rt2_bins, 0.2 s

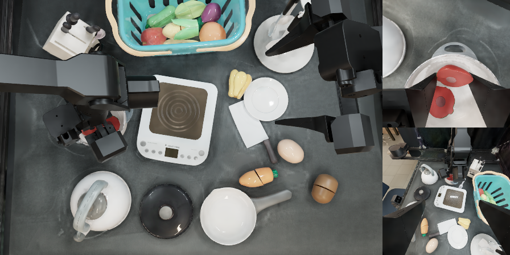R -15 -110 311, -4 76 -64, 100 4 -2, 86. L -10 219 31, -17 35 -92, 90 45 0, 48. Camera -110 9 706, 12 -1 -99, -6 -100 0

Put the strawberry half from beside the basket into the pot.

0 128 128 128 128 128 128 0 128 128 128 127 127 129 120
